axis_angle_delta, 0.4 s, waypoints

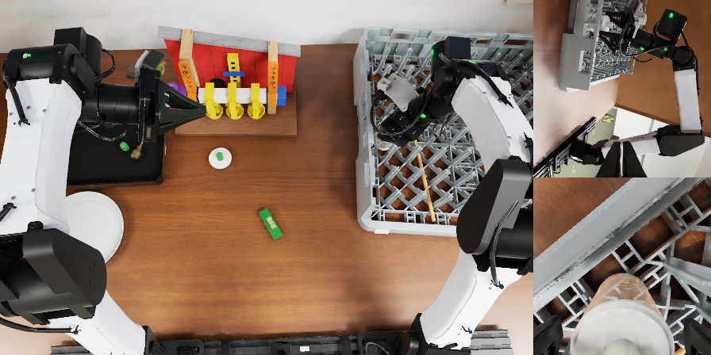R 457 -268 91, 22 23 -95, 71 -71 0, 72. L 382 126 297, 9 -94 -34, 18 -32 93, 3. Camera 70 27 792, 36 -1 -93, -4 -100 0

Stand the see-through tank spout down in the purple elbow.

right position: 0.0 0.0 0.0; rotation: -0.96 -0.26 0.11 0.1; gripper: 3.7
left position: 0.0 0.0 0.0; gripper: 0.2
